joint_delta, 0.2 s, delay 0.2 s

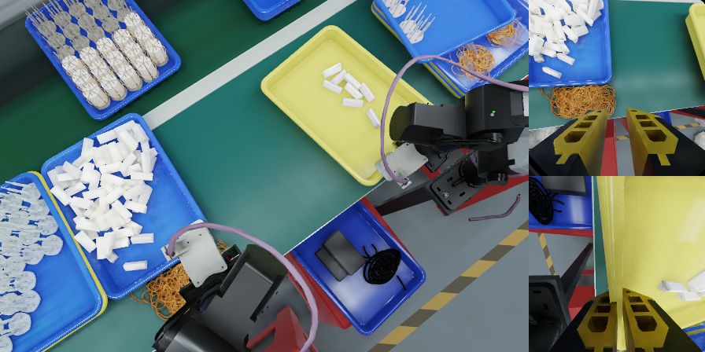R joints 48 63 36 -56 7 -50, 132 -283 55, 17 1 -99, 98 13 17, 4. L joints -70 79 66 -58 -21 -64, 158 144 158, 44 -15 -88, -7 -99 14, 25. Camera 124 85 744, 18 -14 -97, -58 -81 1

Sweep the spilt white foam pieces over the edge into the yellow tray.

R498516457567536509496 L500500500500500500499
